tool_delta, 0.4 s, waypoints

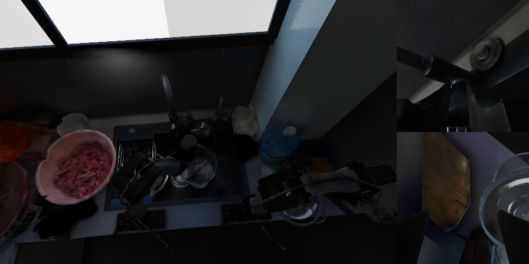R 538 824 172, 43 89 -13, -76 28 -59, 87. L -82 864 489, 1 18 98, 69 71 -13, 21. Camera 977, -1 88 47, 100 2 0

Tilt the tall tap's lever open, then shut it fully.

R500500500500500500501 L509494519501501497489
